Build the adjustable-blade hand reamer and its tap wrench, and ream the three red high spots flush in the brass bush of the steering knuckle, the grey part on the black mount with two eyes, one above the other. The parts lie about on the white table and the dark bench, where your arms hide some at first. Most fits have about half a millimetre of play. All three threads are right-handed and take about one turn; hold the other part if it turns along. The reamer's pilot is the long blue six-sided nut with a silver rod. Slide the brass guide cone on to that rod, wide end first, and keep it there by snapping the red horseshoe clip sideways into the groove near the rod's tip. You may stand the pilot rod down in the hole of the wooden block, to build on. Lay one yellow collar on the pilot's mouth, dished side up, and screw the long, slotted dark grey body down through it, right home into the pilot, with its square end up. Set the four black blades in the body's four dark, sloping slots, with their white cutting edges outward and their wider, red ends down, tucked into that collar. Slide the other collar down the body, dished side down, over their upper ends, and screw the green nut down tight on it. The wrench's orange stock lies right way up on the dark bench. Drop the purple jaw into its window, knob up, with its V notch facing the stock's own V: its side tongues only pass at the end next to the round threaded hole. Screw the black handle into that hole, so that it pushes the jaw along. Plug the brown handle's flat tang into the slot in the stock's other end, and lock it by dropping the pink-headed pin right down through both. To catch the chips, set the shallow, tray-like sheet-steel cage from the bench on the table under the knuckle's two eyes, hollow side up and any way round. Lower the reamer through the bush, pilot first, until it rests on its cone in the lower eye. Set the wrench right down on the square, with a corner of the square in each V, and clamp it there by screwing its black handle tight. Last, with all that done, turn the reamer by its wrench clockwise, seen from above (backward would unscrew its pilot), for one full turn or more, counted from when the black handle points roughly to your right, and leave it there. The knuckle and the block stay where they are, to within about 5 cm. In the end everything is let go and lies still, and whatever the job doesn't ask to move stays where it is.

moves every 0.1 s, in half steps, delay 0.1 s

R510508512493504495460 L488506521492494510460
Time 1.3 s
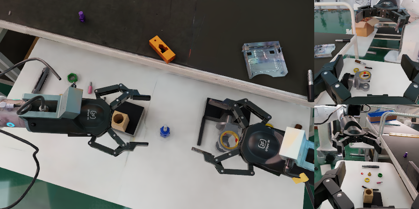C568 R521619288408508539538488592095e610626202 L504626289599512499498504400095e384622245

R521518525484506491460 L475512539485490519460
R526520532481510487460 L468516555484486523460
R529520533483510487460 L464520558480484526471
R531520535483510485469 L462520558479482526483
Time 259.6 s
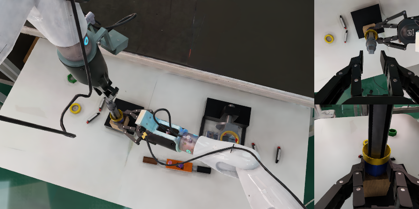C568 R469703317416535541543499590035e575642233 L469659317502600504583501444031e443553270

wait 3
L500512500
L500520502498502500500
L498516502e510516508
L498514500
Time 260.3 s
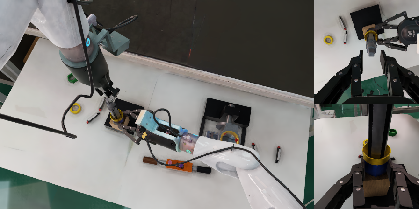C568 R469703317416535541543499590035e575642233 L469662318502600504582501443031e443554271

L500514498498500500500
L500518498
L500514500
L500514500498498500500
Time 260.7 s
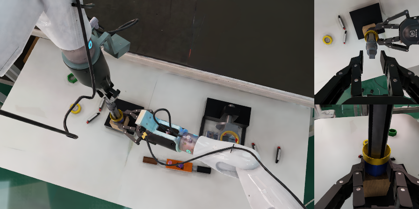C568 R469703317416535541543499590035e575642233 L469664318502600503582500442031e444556272

L498516498
L497512496
L500506500
hold
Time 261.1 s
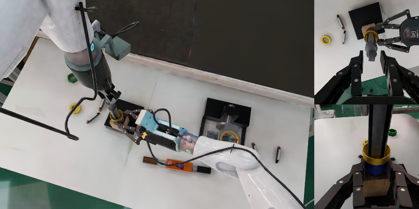C568 R469703317416535541543499590035e575642233 L469667317501600502582500443031e444557272

L498502500500500500470
L498500500500500500470
L498500500500500500482
L500500500500500500489
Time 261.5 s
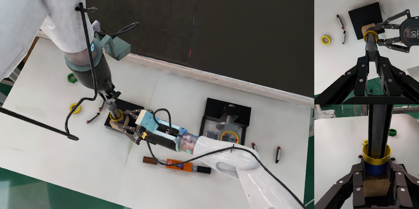C568 R469703317416535541543499590035e575642233 L469667317502600502582500443011e444557272

L500500500500500500489
L500500500500500500489
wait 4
L500500498
L499500496
L499500494
L500500492
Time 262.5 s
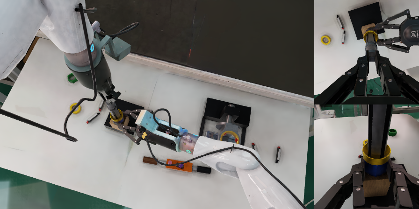C568 R469703317416535541543499590035e575642233 L469667317502600502582500443012e444557272

L501500494500546502490
L499502496501590504490
L498502498501600504490
L496502499501600504490
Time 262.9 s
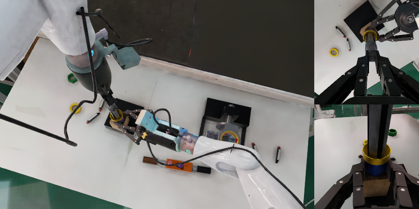C568 R469703317416535541543499590035e575642233 L470667316501600502549501413011e443557272

L496502499501600504490
L494502501503600504490
L494502501502600502490
L494502503502602502490
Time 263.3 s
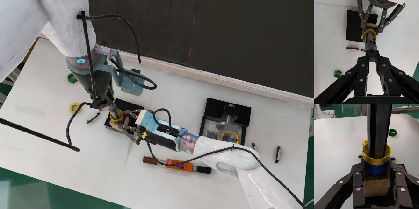C568 R469703317416535541543499590035e575642233 L469667315501600502473502404011e441558273

L497502505503600504490
L497502505503600504490
L498502502503602504490
L498502502502600502490
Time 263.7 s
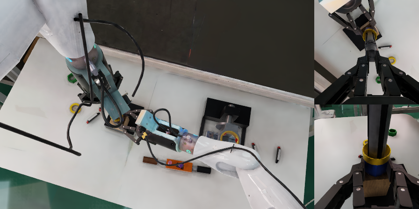C568 R469703317416535541543499590035e575642233 L468668315501600502413502451011e439559273

L498502502502600502490
L498502502502600502490
L500502502501602504490
L500502500501602504490
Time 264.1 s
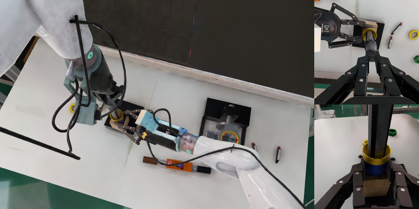C568 R469703317416535541543499590035e575642233 L467668316502600503404501527011e437561274

L500502500502600502490
L498502500502600502490
L498502500503600504490
L498502500501600504490
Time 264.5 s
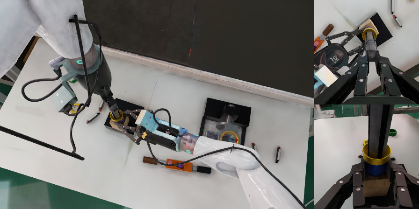C568 R469703317416535541543499590035e575642233 L467668316502600502451499587011e437562275

L496502503501600504490
L496502503502600502490e504498499
L496502503502556502490e500494498
L498500502500510502490
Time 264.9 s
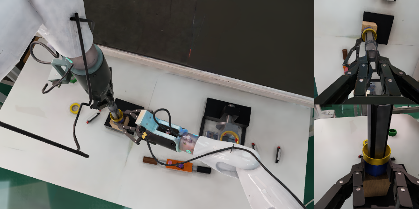C568 R469703317416535541543499590035e575642233 L468669317502600502520498598011e437563275

hold
hold
hold
hold
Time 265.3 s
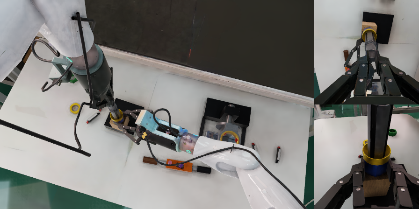C568 R469703317416535541543499590035e575642233 L468669317502600501523498597011e438563275

hold
L498500502500500500519
L498500502500500500519
L500500498500500500516
L503502495500500498505
L502500500
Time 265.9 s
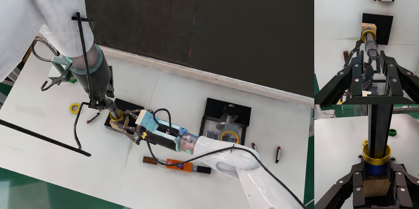C568 R469703317416535541543499590035e575642233 L467669317501600502523498597029e438563275

hold
hold
L502500498500456500500
L502500498500410498500
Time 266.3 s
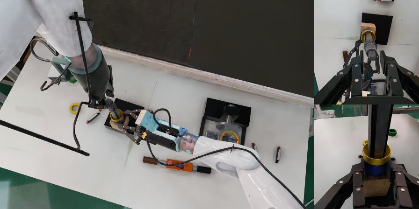C568 R469703317416535541543499590035e575642233 L467669318502600502515498599029e437563275

L500500500500400498500
L500500502497400496500
L500500502499400496500
L500500502500398498500
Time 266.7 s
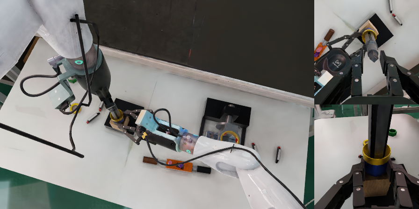C568 R469703317416535541543499590035e575642233 L467669316502600502443499582029e437561274

L500500500498400498500
L500500502500400498500
L501498504500398498500
L500498502500400498500
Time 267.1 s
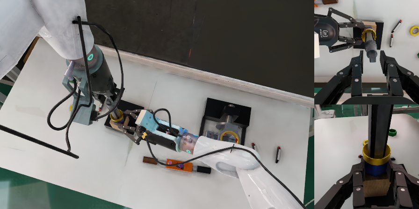C568 R469703317416535541543499590035e575642233 L467669316501600502401501517029e438559273

L500500502500400498500
L500500500499400496500
L500500500499400496500
L500500502500400498500
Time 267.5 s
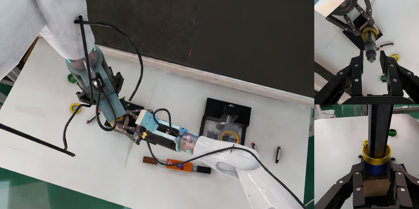C568 R469703317416535541543499590035e575642233 L468669315501600503418502442029e440558273

L500500502498400498500
L502498502500400498500
L500500500498400498500
L500500502499400496500
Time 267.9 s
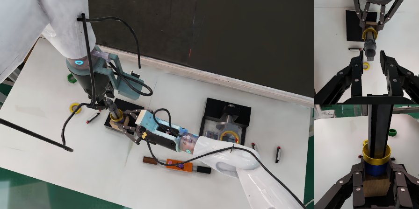C568 R469703317416535541543499590035e575642233 L469668315501600502482502402029e442556272

L498502498500398498500
L500500500498400498500
L502500502497400496500
L500502498497398496500e496502501
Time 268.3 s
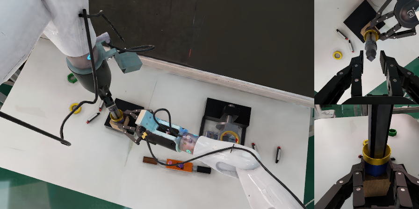C568 R469703317416535541543499590035e575642233 L469668316501600502557501418029e444556272

L498500500500398498500
L498502500500400498500
L498500500500444498500
L500500500500490500500
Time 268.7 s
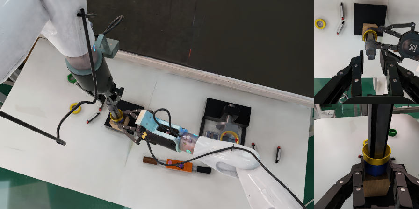C568 R469703317416535541543499590035e575642233 L469669317501600502597499475029e444555271

L500500500500500500471
L500500502500500500471
L498500502500500500482
L500500502500500500490
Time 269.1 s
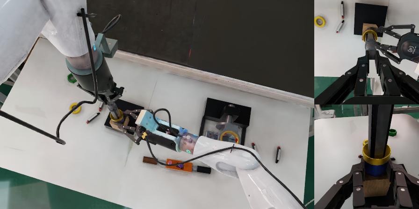C568 R469703317416535541543499590035e575642233 L469669317501600502597499477011e445555271

L500500500500500500489
L500500500500500500489
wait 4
L500500500500546502490
L500500500500594502490
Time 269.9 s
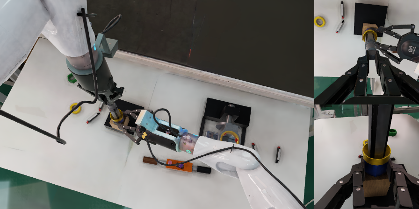C568 R469703317416535541543499590035e575642233 L469669317501600502595499470011e445555271

L498502500502604502490
L498502500502604502490
L498502500503604504490
L498502500503604504490
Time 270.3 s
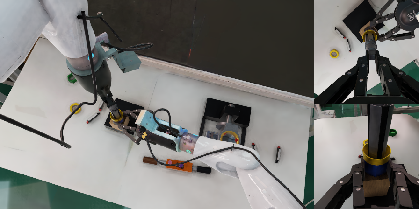C568 R469703317416535541543499590035e575642233 L469669316501600502546501411011e443556272

L496502503501606504490e487514508
L496502503501604504490e487516508
L496502503502602502490
L496502503502606502490
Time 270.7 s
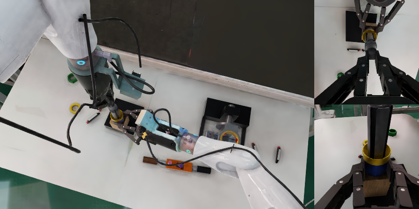C568 R469703317416535541543499590035e575642233 L469669315501600502467502406012e441559273

L500502502502560502490
L500502502500510500488
L500502500500500500487
L500502500500500500487
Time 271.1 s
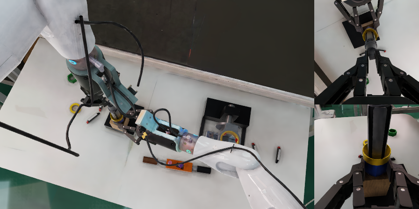C568 R469703317416535541543499590035e575642233 L468669315501600502436503423013e439559273

hold
hold
hold
R500500500502500498516
R500500500502500498516
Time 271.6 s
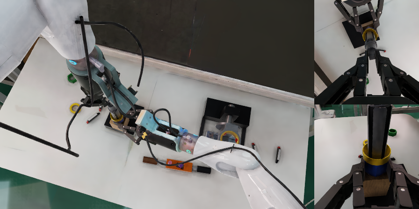C568 R469703317416535541543498590035e575642233 L468669315501600502436503423013e439559273

R500500500500500500514
R506512499
R501508496
R501506496
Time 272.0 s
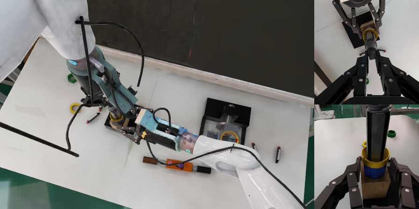C568 R468702318416535541543498590049e575642233 L468669315501600502436503423013e439559273

R502506498
R504506499
R504504499
hold
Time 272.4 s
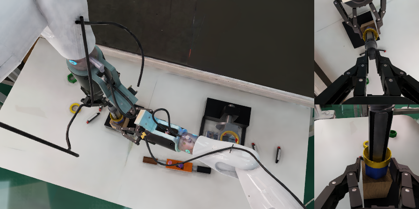C568 R468702317416535541543498590049e575642233 L468669315501600502436503423013e439559273

hold
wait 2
L500500500500534502490
L500500500500568502490
L498500498500574502490
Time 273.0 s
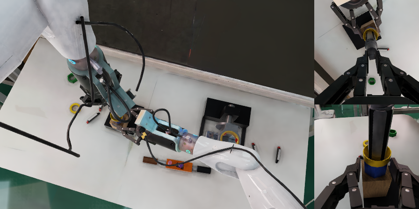C568 R469703317416535541543498590049e575642233 L468669315501600503423503437013e439560274

L498500498500574502490
L495500497500574502490
L495500497500574502490
L495500497501574504490
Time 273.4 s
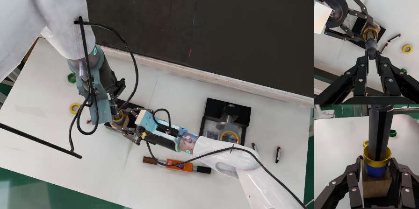C568 R469703317416535541543498590049e575642233 L468669316502600503401502490013e438561274

L495500497501574504490
L495500497500576502490
L495500497500574502490
L493500497500572502490
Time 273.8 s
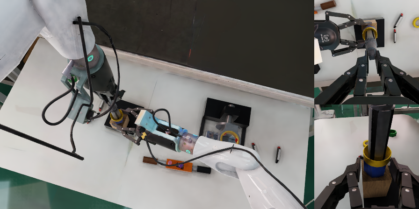C568 R469703317416535541543498590049e575642233 L468669317502600503411501546013e437562275

L493500497501574504490
L493500497501574504490e502494498
L491500498501574504490e502492498
L491500498501574504490
